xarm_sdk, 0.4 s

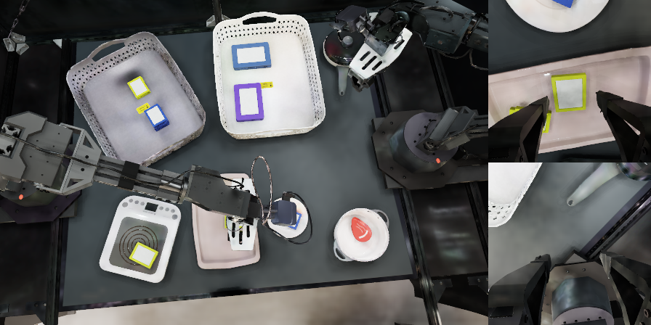R 140 -331 142, -1 0 -100, 63 -78 0, 52. L -137 -11 32, 0 -1 -100, -100 8 0, 52. Camera -232 -28 833, 28 -1 -96, -8 -100 -1
right.set_servo_cartesian([139.6, -331.1, 142.4, -179.7, 0.6, 39.1])
right.set_gripper_position(819)
left.set_servo_cartesian([-137.2, -10.9, 31.6, -179.9, -0.4, -94.7])
left.set_gripper_position(816)

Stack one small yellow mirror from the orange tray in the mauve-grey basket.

right.set_servo_cartesian([139.7, -331.1, 142.4, -179.7, 0.6, 39.2])
right.set_gripper_position(829)
left.set_servo_cartesian([-134.7, -4.7, 17.1, -179.9, 1.0, -94.2])
left.set_gripper_position(838)
